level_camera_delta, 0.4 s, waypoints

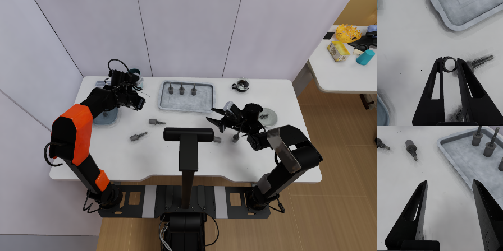R 108 725 469, -83 24 50, 51 -1 86, 48. L -193 719 538, 34 77 53, 85 -1 -53, 15. Camera 873, 2 87 49, 100 -2 0

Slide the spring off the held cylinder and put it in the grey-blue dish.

R564511473493498488506 L418520501500493500485
